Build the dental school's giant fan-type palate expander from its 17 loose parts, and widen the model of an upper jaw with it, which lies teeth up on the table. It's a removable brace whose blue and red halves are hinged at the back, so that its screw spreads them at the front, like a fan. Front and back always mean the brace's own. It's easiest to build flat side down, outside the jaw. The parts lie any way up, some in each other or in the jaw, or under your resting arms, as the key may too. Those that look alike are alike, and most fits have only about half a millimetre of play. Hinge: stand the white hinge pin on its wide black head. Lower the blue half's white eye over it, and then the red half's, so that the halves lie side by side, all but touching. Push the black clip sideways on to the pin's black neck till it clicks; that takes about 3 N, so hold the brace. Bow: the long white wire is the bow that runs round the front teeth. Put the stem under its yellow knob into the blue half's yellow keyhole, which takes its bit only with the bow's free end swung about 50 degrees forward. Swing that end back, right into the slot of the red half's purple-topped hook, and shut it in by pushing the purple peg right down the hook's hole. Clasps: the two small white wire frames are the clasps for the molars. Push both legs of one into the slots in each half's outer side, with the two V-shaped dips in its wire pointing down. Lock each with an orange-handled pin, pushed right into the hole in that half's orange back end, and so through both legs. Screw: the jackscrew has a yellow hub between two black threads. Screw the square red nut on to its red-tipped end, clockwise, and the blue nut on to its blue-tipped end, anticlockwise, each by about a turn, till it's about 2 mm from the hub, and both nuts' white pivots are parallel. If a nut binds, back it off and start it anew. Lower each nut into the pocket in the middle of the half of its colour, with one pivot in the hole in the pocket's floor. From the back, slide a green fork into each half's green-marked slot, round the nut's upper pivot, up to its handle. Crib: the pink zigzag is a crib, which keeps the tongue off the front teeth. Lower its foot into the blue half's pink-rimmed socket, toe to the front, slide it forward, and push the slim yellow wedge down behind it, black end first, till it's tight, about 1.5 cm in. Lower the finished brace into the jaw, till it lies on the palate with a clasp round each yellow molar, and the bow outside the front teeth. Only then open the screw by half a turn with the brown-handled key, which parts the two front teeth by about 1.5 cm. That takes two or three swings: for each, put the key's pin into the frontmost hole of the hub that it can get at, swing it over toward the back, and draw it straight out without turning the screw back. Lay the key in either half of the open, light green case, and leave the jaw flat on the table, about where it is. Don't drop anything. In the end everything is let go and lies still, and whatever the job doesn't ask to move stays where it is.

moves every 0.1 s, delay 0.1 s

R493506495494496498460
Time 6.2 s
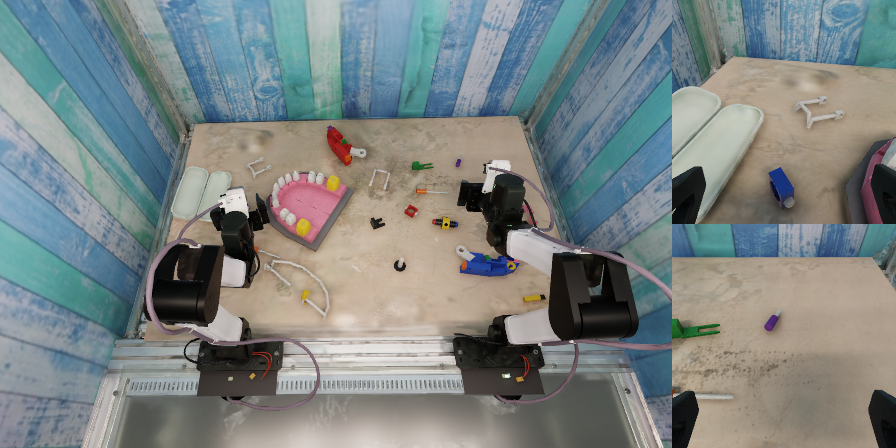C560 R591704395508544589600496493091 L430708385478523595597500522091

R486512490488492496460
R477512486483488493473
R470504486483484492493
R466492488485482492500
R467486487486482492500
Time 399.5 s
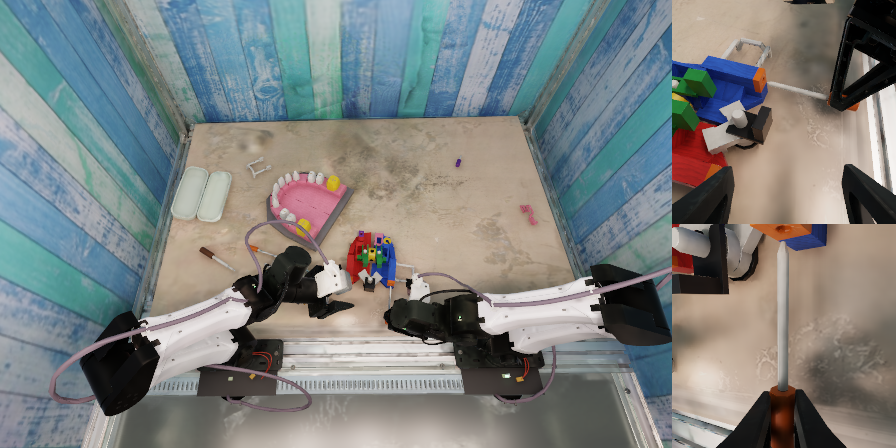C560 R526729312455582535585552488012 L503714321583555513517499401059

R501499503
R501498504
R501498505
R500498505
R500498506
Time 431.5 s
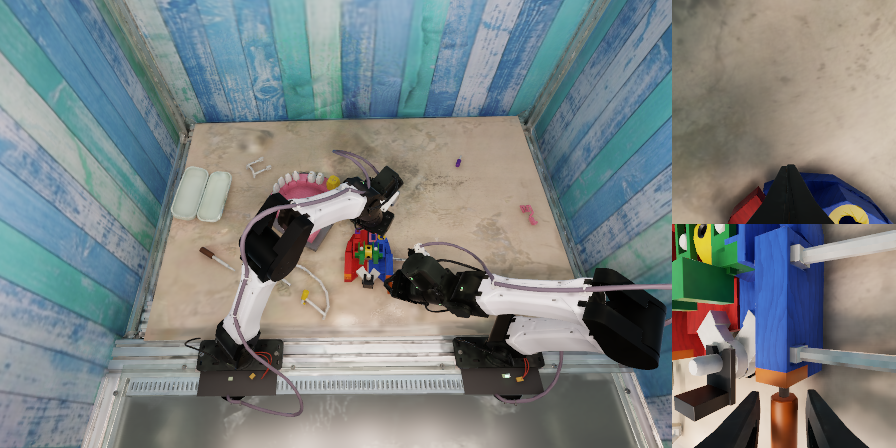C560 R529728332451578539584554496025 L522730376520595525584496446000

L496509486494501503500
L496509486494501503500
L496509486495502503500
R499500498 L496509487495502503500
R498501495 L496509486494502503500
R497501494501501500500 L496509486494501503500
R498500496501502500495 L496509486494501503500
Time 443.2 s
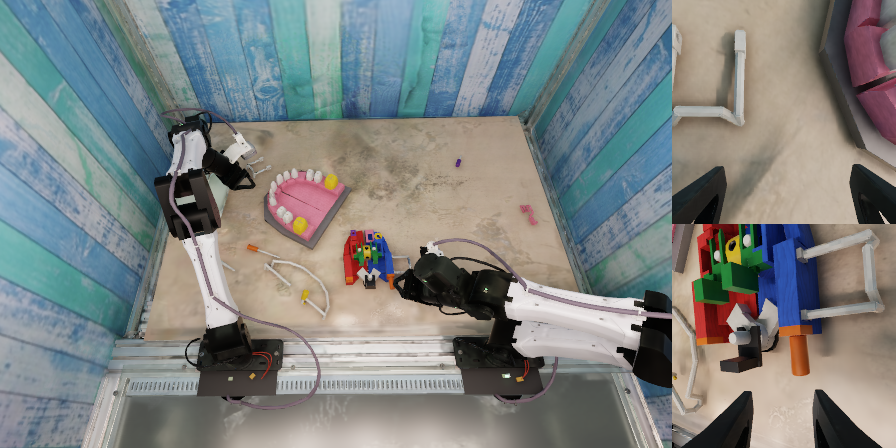C560 R533716328453578541585553497032 L428725413547586519561483423068

L481474541524501504500
L480475541524500504500
L480474542524500504500
L482471541524500504500
L484471540523501504500
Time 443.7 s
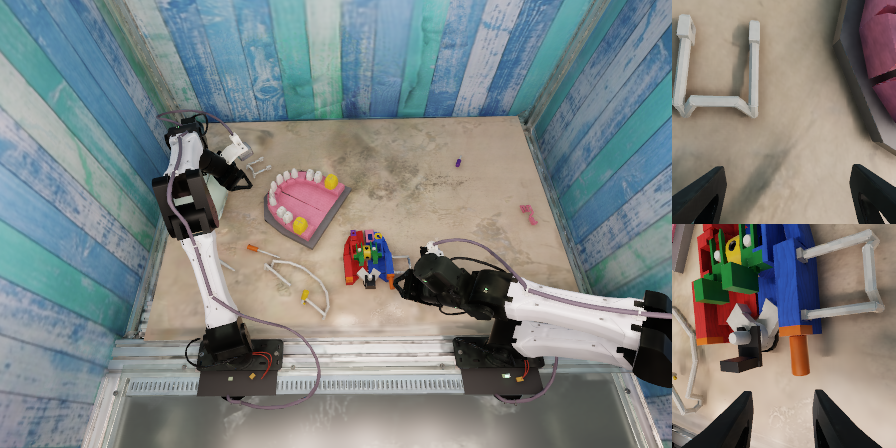C560 R533716328452578541585553497032 L425726413548586520562483423068

L486470540523501505500
L487469540523501505500
L487468540523501505500
L487468540523501505500
L488471537522501504500
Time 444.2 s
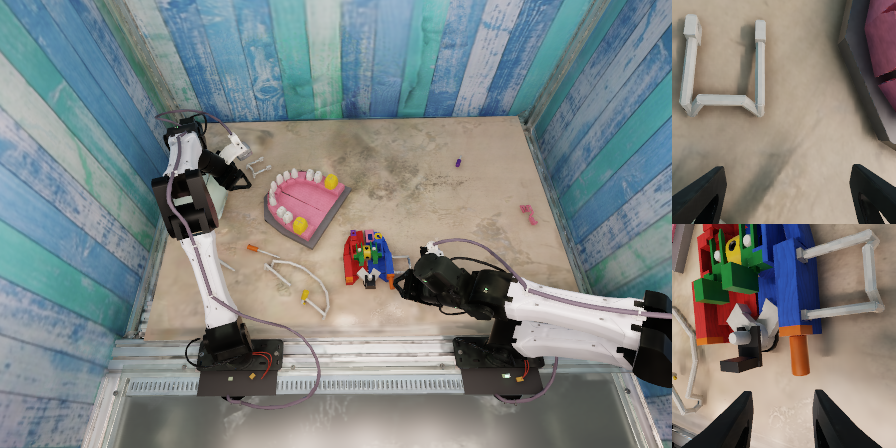C560 R533716328452578541585553497032 L425725415547585523561487422068

L490478530518500504500
L492483522514500503500
L495485517511500503500
L497486513508500502500
L498488509506500502500
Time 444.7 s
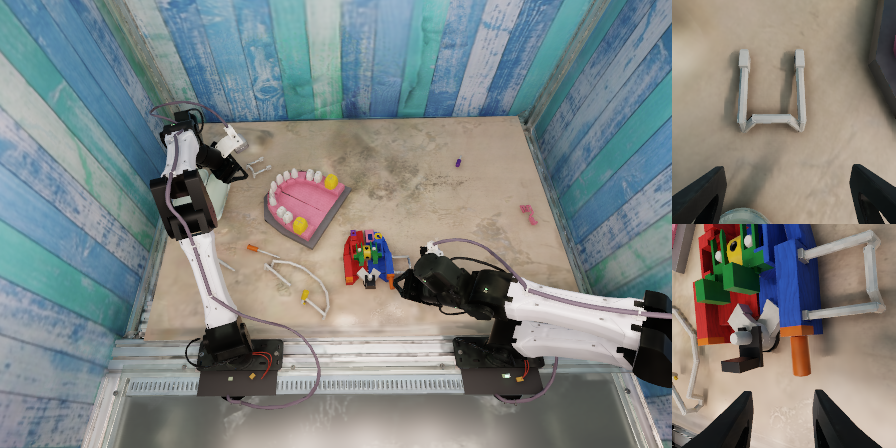C560 R533716328452578541584554497032 L422722421546583532561497421068

L499489505504500501500
L499490503503500501500
L500492501
L500495500
hold
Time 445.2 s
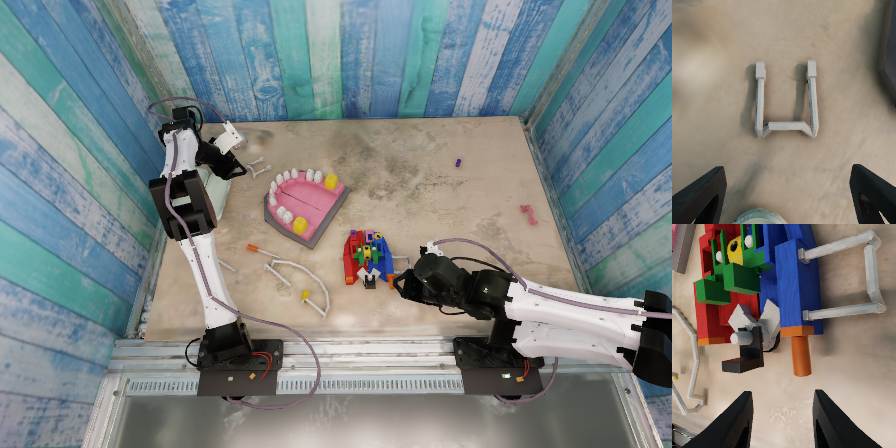C560 R533716328452577541584554497032 L422719423545582536561502421068

L500502499
L501503499
L500503499
L500503499
L500503499
L500502499
L501503499
L500503499
L500503499
L500503499
L505510504
L510517508500499500500
L513525510
L514532510498499500500
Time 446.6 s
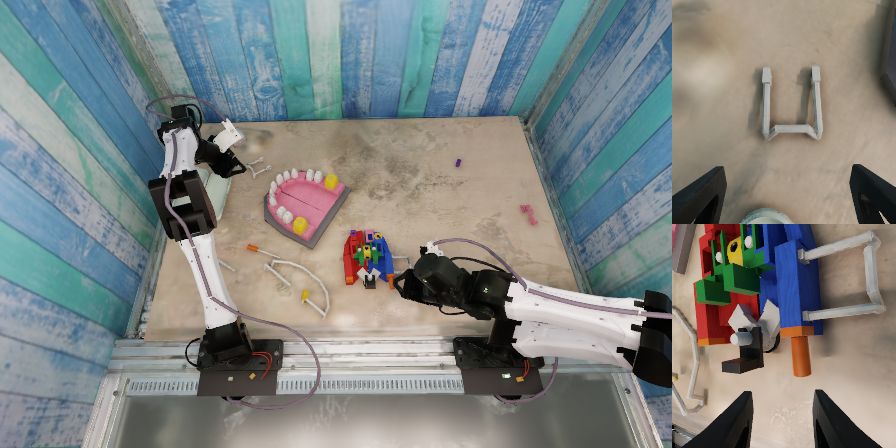C560 R533716328452577541584554497032 L422718425544581539561505421068

L513533506496499499500
L512537503494498499500
L509540502494498499500
L507538501494498499500
L508538500494498499500
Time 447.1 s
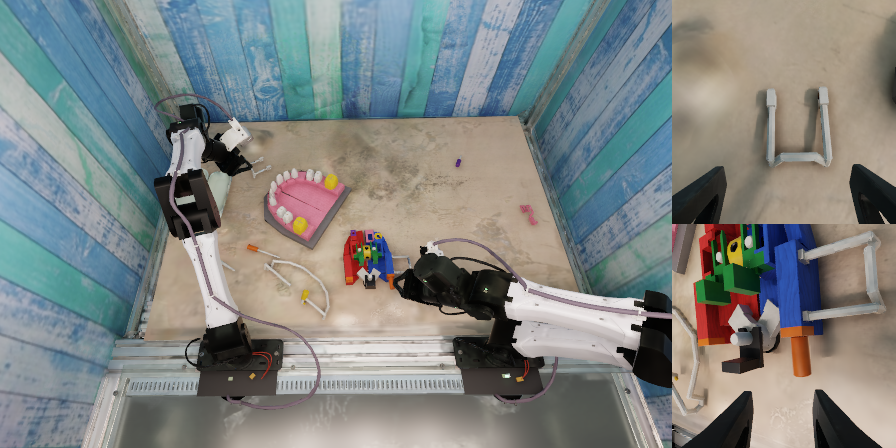C560 R533716328452577541584554497032 L425721428544580540561506421068

L508538499493498499500
L508538499493498499500
L507537498493498500500
L507536498493499500500
L507536498494499500500
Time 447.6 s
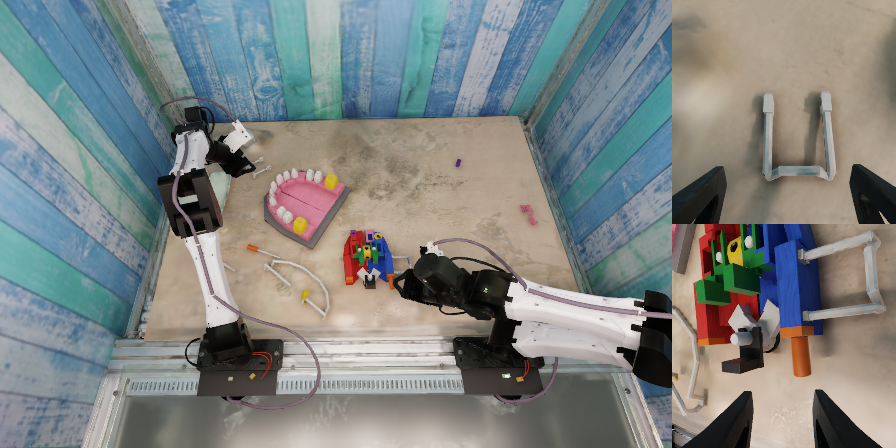C560 R533716328452577541584554497032 L427724429545580539561505421068

L507537498493499500500
L506535498494498500500
L505532497494498500500
L504529497494498500500
L503528496494498500500
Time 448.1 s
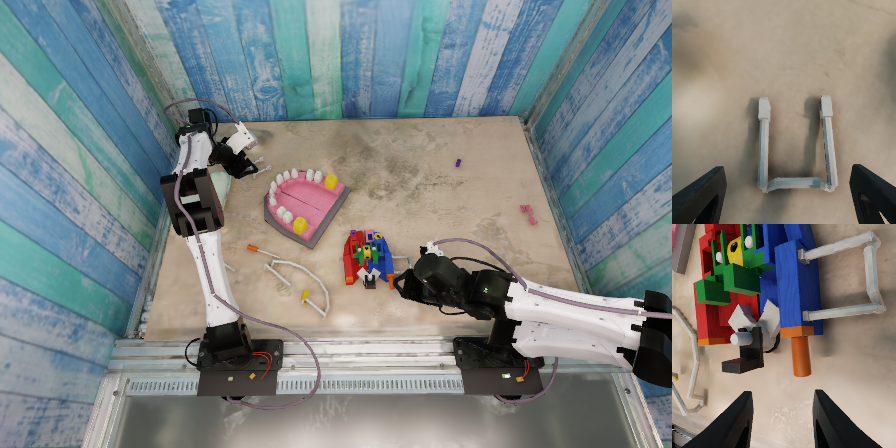C560 R533716328452577542584554497032 L428726430545580539560504420068

L503529495494498500500
L503529495494499500500
L503526495494499501500
L502519496495499501500
L500508498
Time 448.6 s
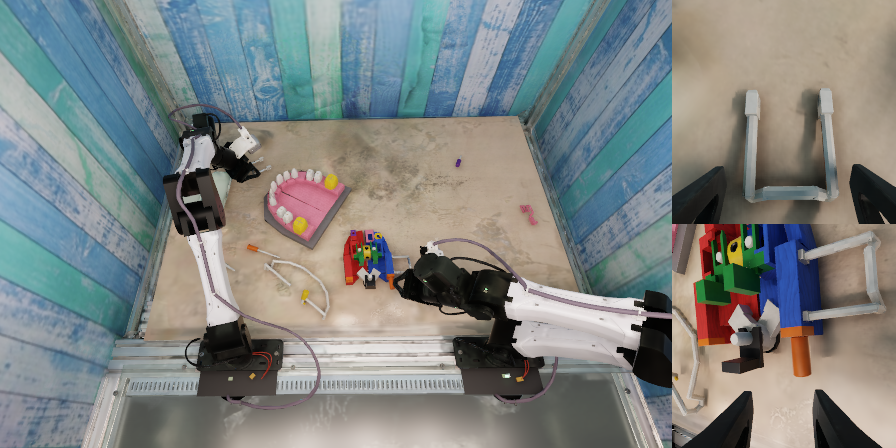C560 R533716328452577542584554497032 L429733428545582535561500421068

hold
L498497501
L498497501
L499497501
L499497501
L499497501
L499497501
L499497501
L500497501
L500497501
L500497501501500500494
L500497501501500500494
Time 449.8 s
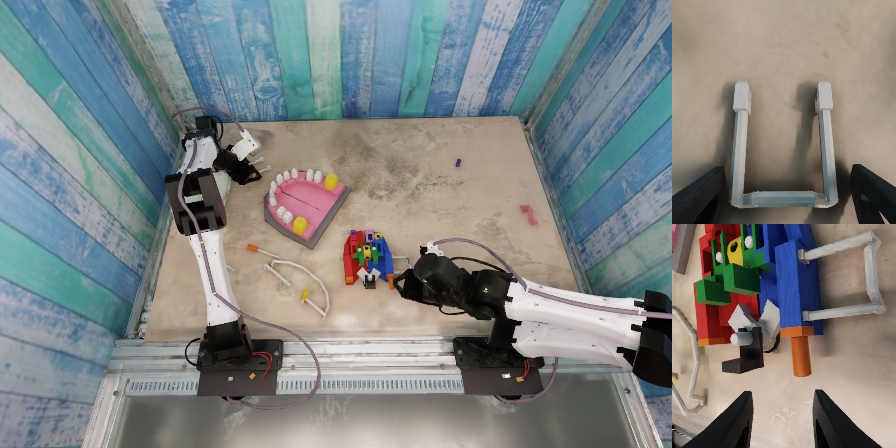C560 R533716328452577542584554497032 L429734428545583534562499421065

L500498501501500500488
L500498501501500500488
L500497501501500500488
L500498501501500500488
L500498501501500500488
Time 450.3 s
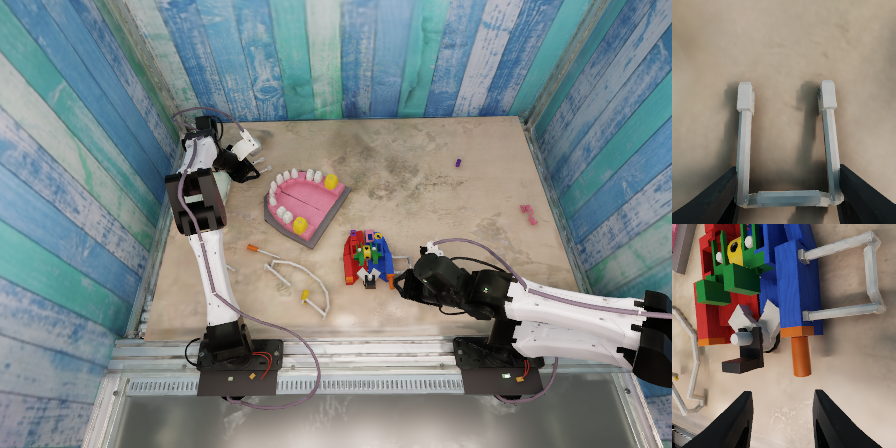C560 R533716328452577542584554497032 L429734428545583534562499421050

L500498501501500500494
L500498500501500500494
L500498500501500500494
L500498500500500500504
L501499499
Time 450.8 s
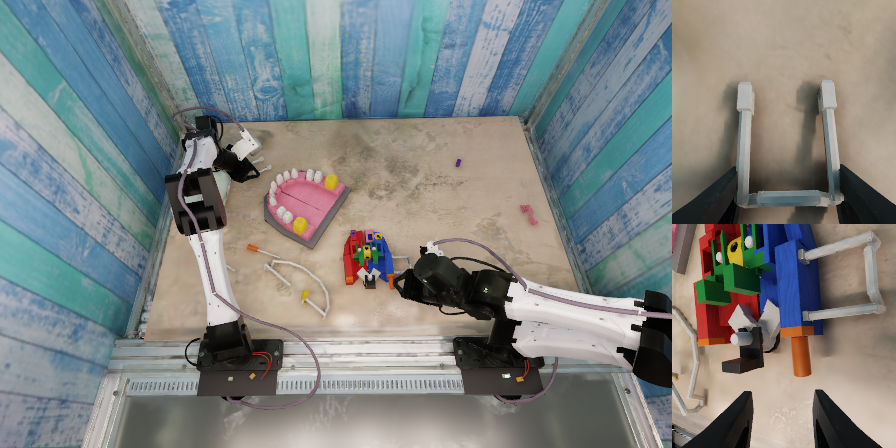C560 R533716328452577542584554497032 L429733429544582535562500421050

L501499498
L500499498
L500499498
L500499498
L501499498
L501499498
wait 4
R498497502504498498527 L501490495498500499500
R496493503508495496527 L502482491496500499500
R492492503513492494514 L502468492496500499500
R489493504516489492500 L501454494
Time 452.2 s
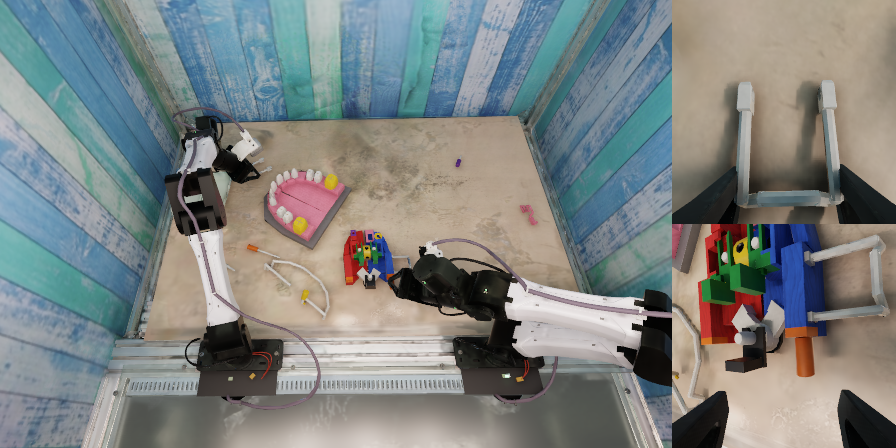C560 R532715328452576544585552503058 L430733426545583531562496421050

R487496503518488491500 L500445502
R486496503519488491500 L500445503503501500500
R485494503520487491500 L504454501504502500500
R486494503521488491500 L507467497503503500500
R487494503520489492500 L517472487503505499500
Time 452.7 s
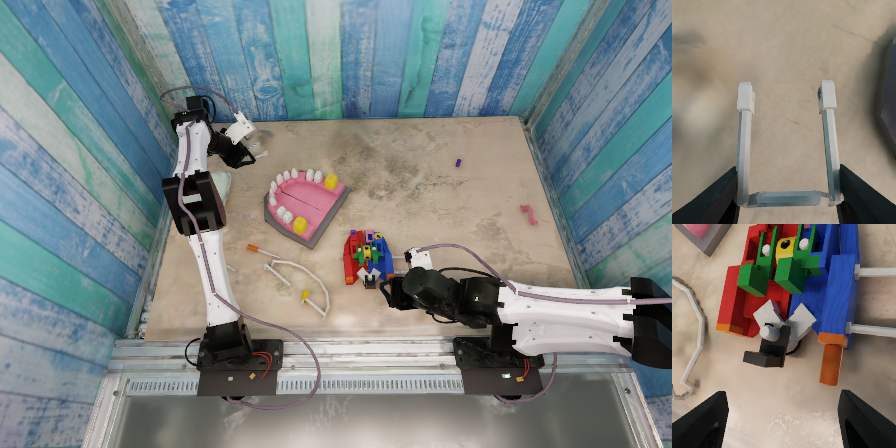C560 R527714327452572550588540527058 L430716428545583534562500421050

R487495503519490492500 L524467483504507498500
R491496504516492494500 L526466483505508498500
R492498503515493494500 L531468483507510498500
R493498502514493494500 L533478477506510497500
R493501500514493492500 L534485473505511496500
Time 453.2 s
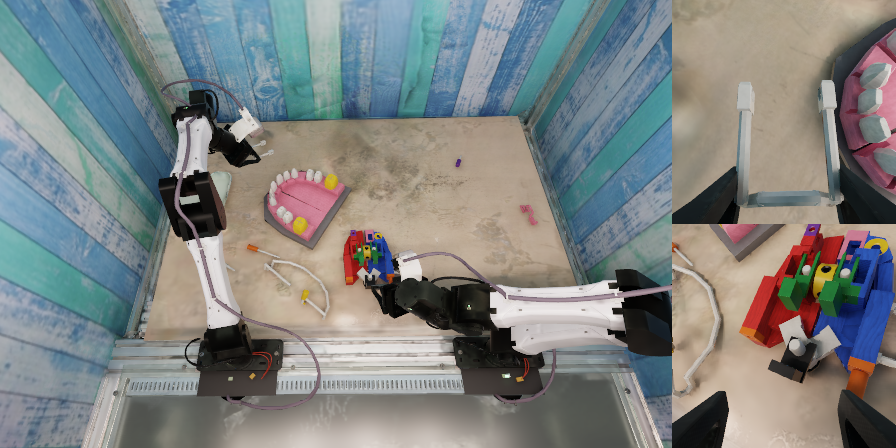C560 R522712326449564557585528544058 L438707418547583531557499418050

R494502499514493492500 L534486476507511496500
R494502499514493492500 L534484479509511496500
R493501499515493492500 L534486477508511495500
R497503501511495494500 L525487488508509496500
R497504501511496494500 L524489487508508496500
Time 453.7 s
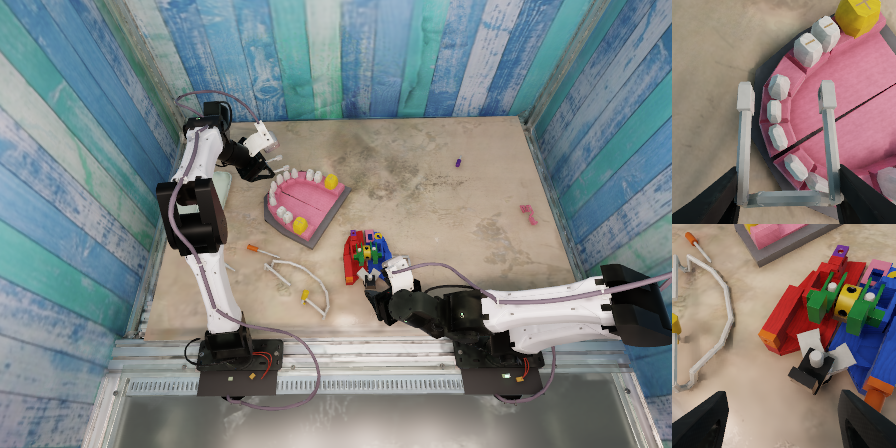C560 R517711324447559561581515556058 L450704405552581526548497412050

R498504500511496494500 L525491483507508495500
R497507497512494492500 L529493474506510495500
R500508499509496493500 L525490484507509495500
R502511500507497494500 L524489484507509495500
R504515499505498494500 L524492481507508495500
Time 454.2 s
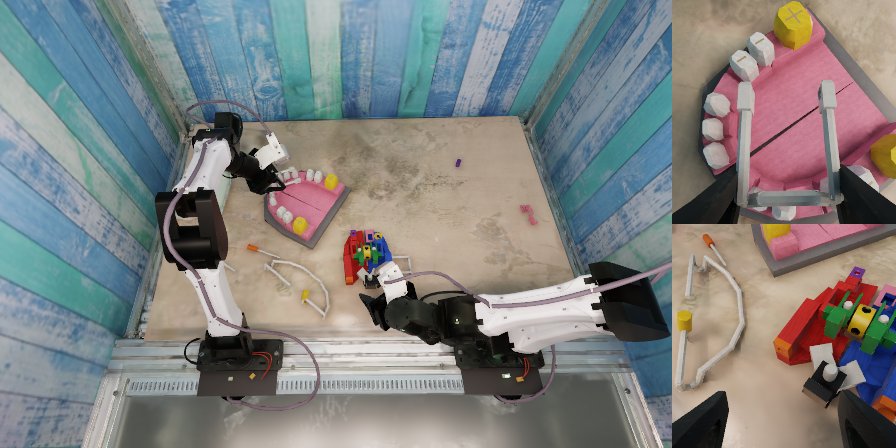C560 R514709323445554564578507562058 L459703395556580523541498409050

R504518497505497493500 L527494472505509495500
R506517498504498493500 L523493481506508495500
R507514500503499495500 L523491483506508495500
R507512501502500496500 L522494480506508495500
R507512501502500496500 L525497470505509495500
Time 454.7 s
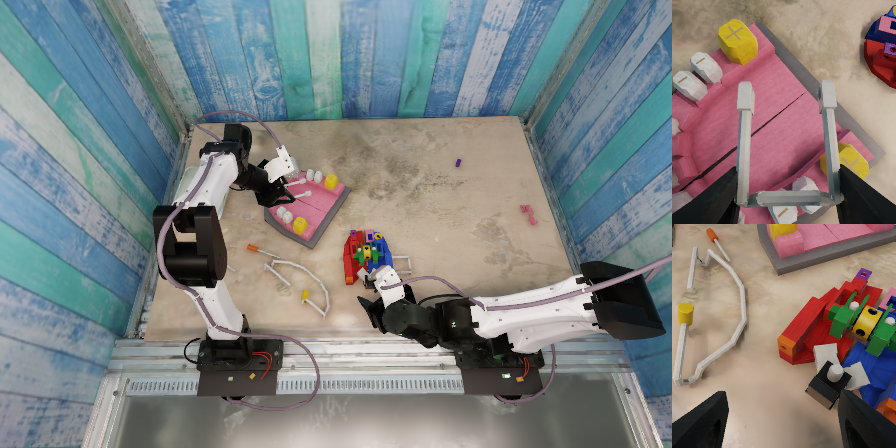C560 R514711322445554564577504564058 L466704383559579520535498406050

R507512501502500495500 L521495480505508495500
R508512501502500495500 L521494481505508494500
R507510501501500496500 L521496479505508494500
R504506501 L524500469504509494500
R501502500 L526500465504510494500
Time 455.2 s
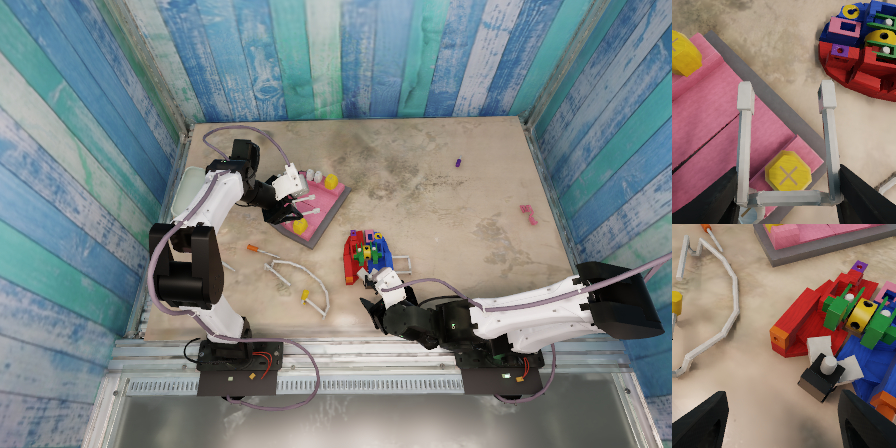C560 R516714322447555564577500564058 L473705369562577515527497404050

L526500467505510493500
L524501471505509493500
L522508473505508493500
L522513474505507493500
L520515477505506493500
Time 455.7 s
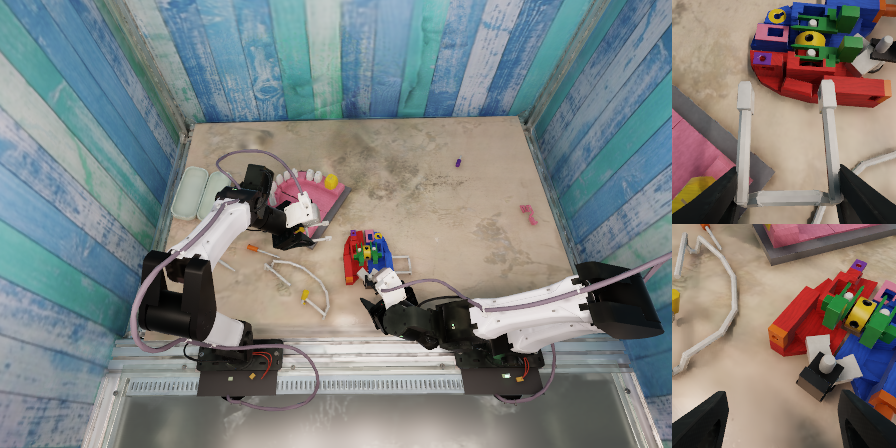C560 R516714322447555564577500564058 L480709353565575510516499401050

L518518481505506493500
L516517488504505494500
L514517491504504494500
L513513494503504494500
L512507498504503494500
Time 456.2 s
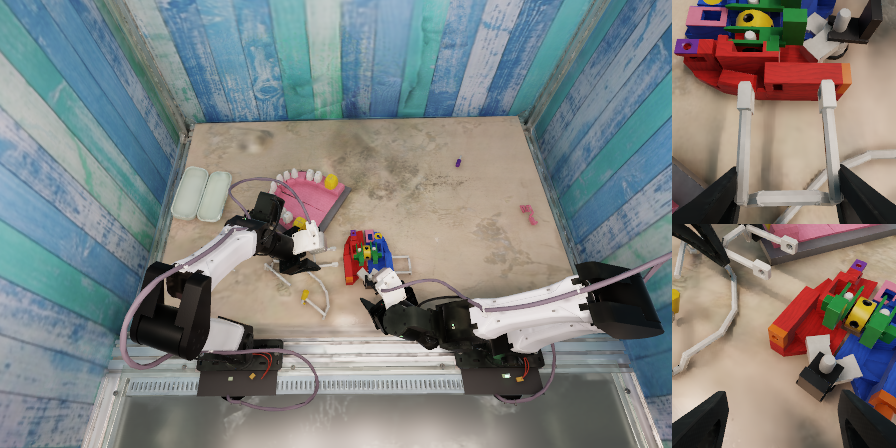C560 R516714322447555564577500564058 L483720343567574506510499400050

L510504501503502495500
L509503502502502495500
L508504501501502496500
L508505500501502496500
L507506500500502496500
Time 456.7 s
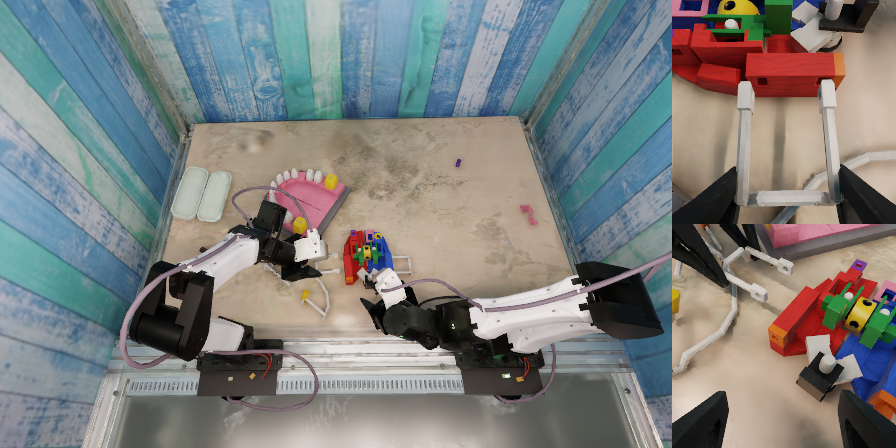C560 R516714322447555564577500564058 L484723342567574506509500400050

L507507499499502496500
L507507500499502496500
L507506500499502497500
L507504500498502497500
L507502501499502497500
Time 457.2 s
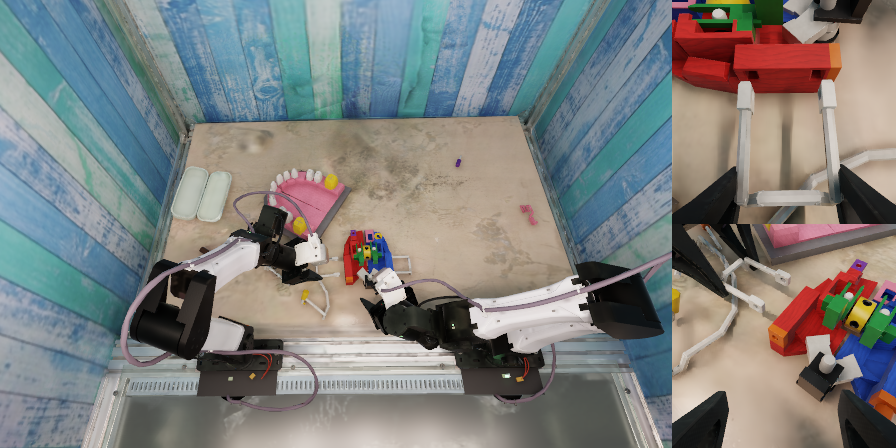C560 R516714322447555564577500564058 L484725341567574506508500400050

L506502502499501497500
L506502502499501497500
L506502502499501497500
L505501501499501497500
L504499500
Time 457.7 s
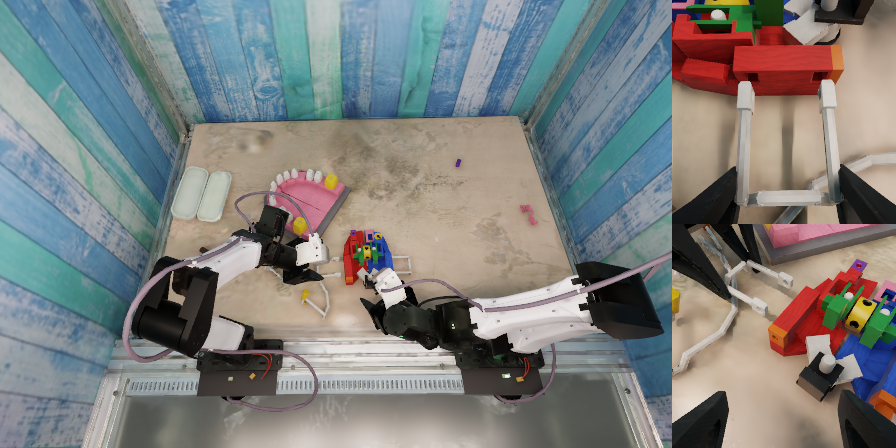C560 R516714322447555564577500564058 L485726341568573505508499400050

L502499500
hold
hold
hold
hold
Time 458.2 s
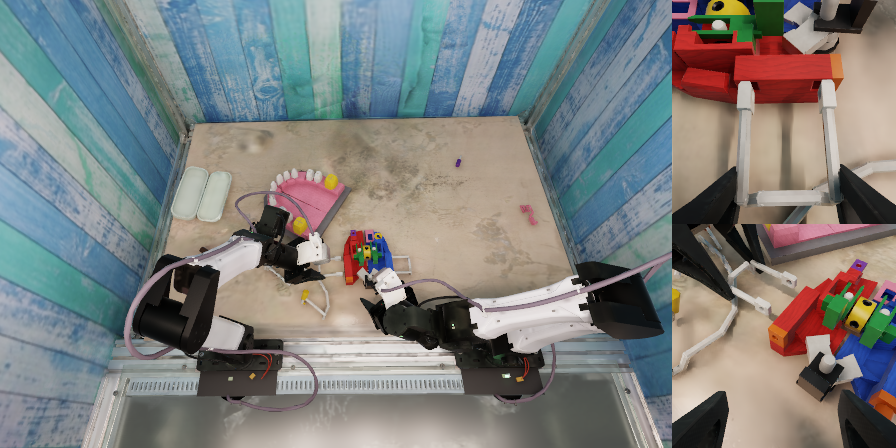C560 R516714322447555564577500564058 L486725341570571505507499400050

L500504501
L500506503501500500500
L501507504
L500506503
L500506502
L499507500500500500500
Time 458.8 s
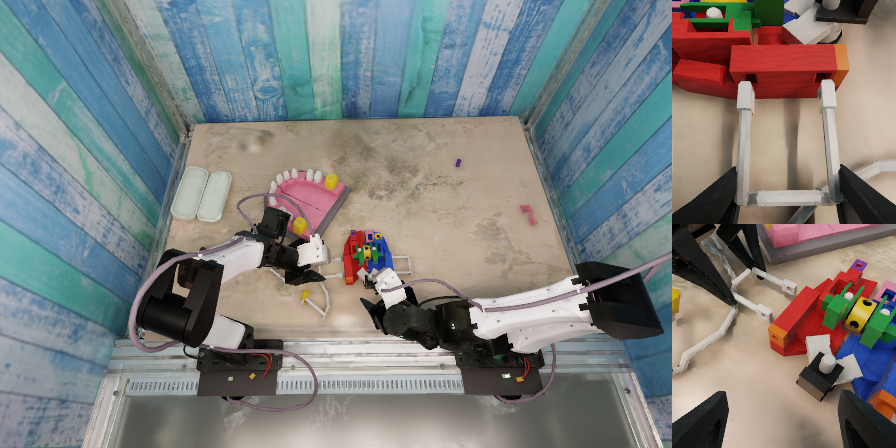C560 R516714322447555564577500564058 L486728341570571504507499400050

L499506500
L500503501
hold
hold
hold
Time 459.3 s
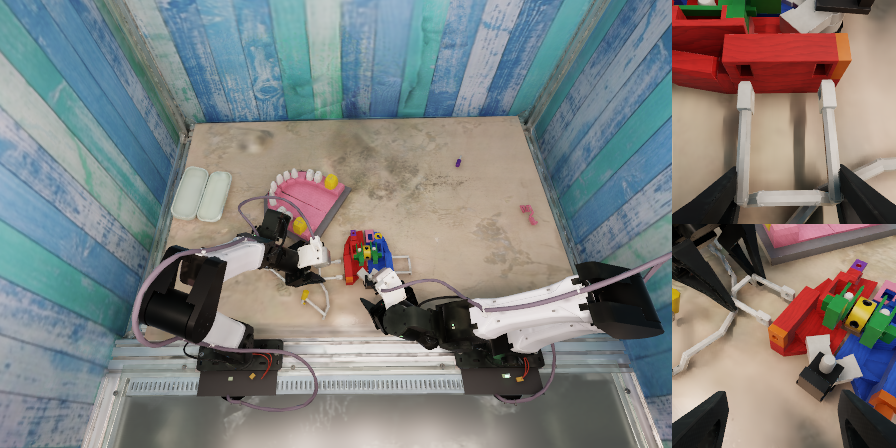C560 R516714322447555564577500564058 L486730341570572504507498400050

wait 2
L502499502
L504498503
L506498503
L507498503
L508497505
L508497506
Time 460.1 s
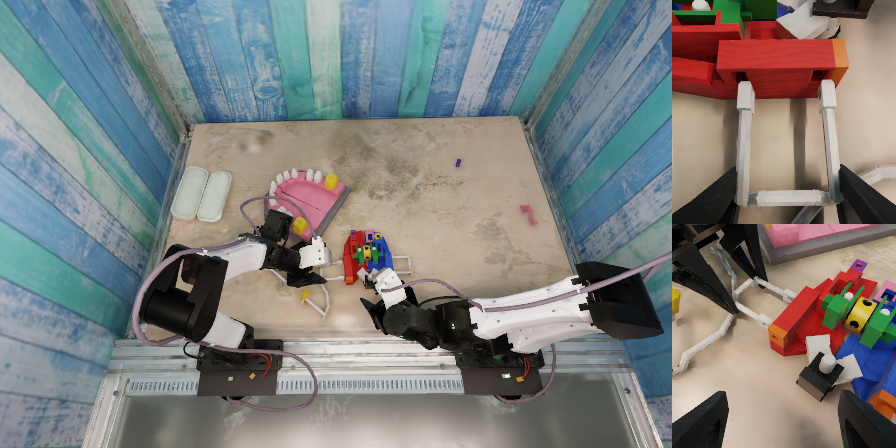C560 R516714322447555564577500564058 L488730340570571503506497400050

L506497506
L504497507
L503497507
L503497507
L503497507
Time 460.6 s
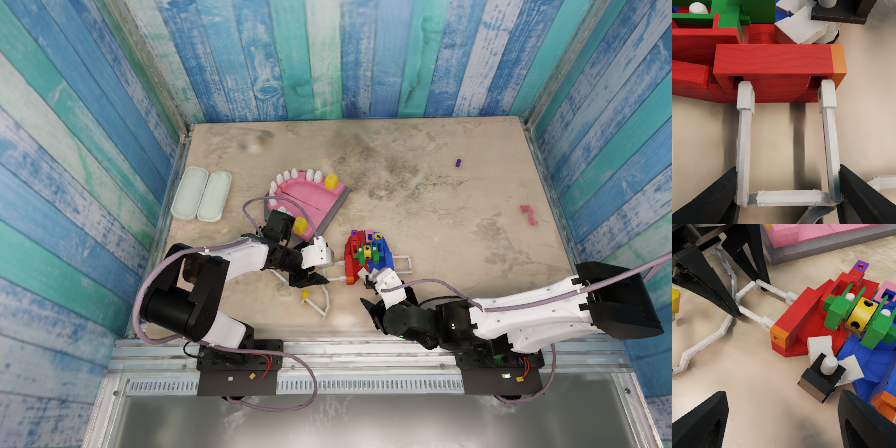C560 R516714322447555564577500564058 L489730340570571502507496400050

L502497507503500501500
L502497507503500501500
L502497507
L502497507
L501497506
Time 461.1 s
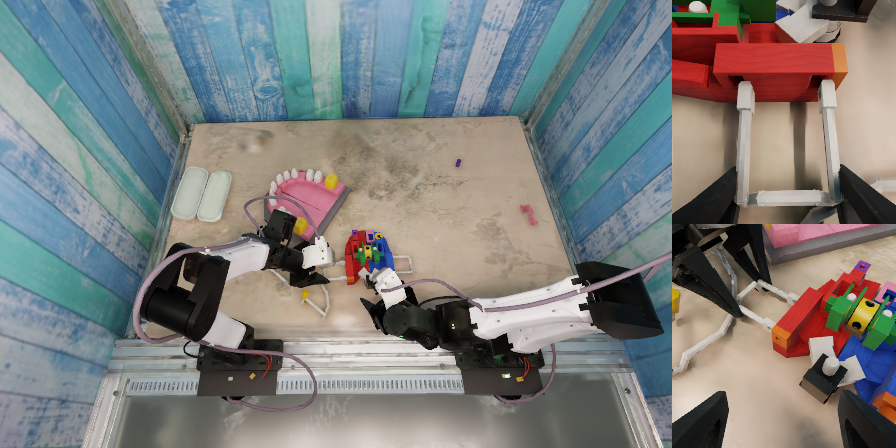C560 R516714322447555564577500564058 L489730341570572503507497400050

L500497504
L500498503
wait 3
L499501499
L500501498
L502501498
L504501498
L506501499
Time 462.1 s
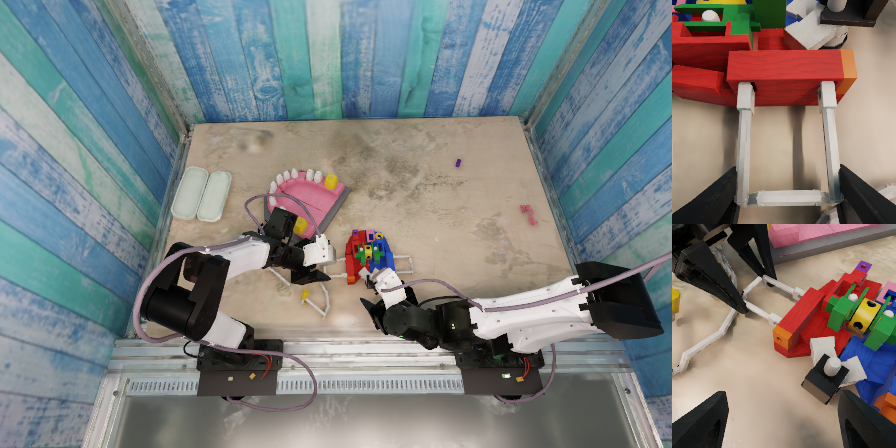C560 R516714322447555564577500564058 L490729342570572504507499400050

L507501499
L508501500
L508501500
L505501500
L503501500
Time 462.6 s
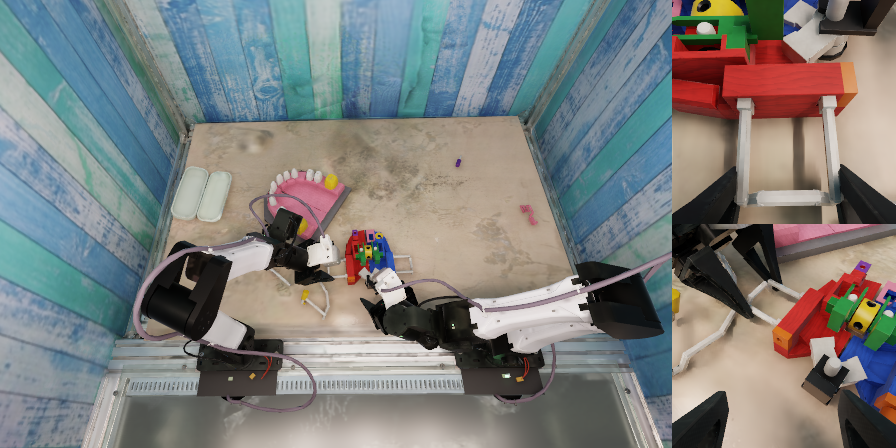C560 R516714322447555564577500564059 L492729342570572504506500400050

hold
hold
hold
L503501500
L504501501
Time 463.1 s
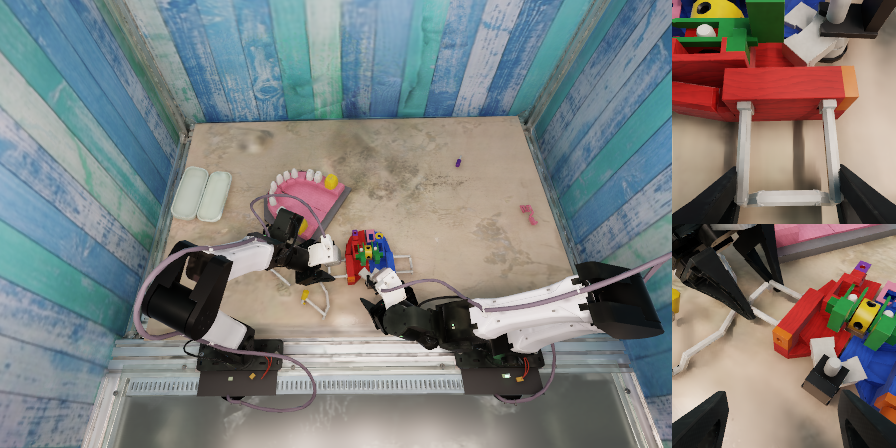C560 R516714322447555564577500564058 L492729342570572504507499400050

L503500501
L502500501
hold
hold
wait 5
L500501500500500500514
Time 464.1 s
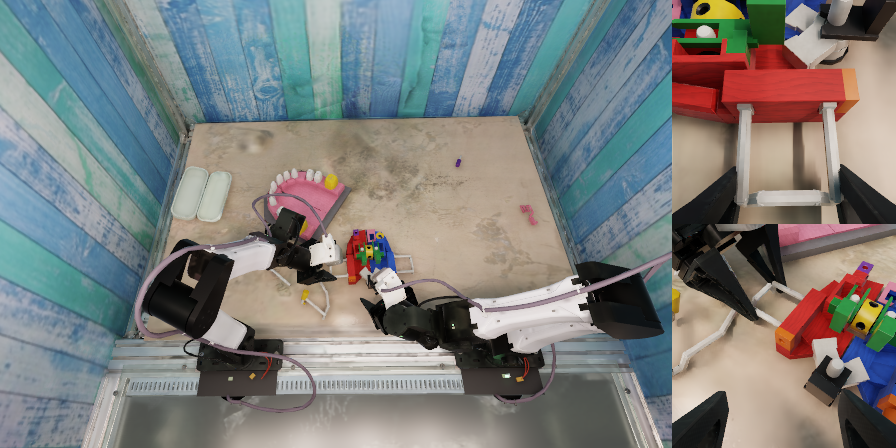C560 R516714322447555564577500564059 L493729342570572504507499400050

L500500500500500500512
L500501500500500500508
hold
hold
hold
